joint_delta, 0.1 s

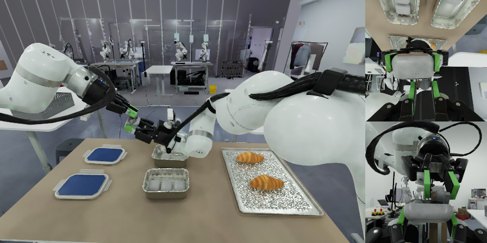R joints 41 26 -8 -111 129 85 -139, 462 165 296, -12 89 44, 99 13 0, 60. L joints -17 -18 5 -126 -54 116 -87, 480 146 337, 10 -78 -62, 99 15 -2, 23. Camera -83 -43 575, 90 0 -44, 1 -100 1

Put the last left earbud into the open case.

R500500500500500500500459 L501502503495497501510477
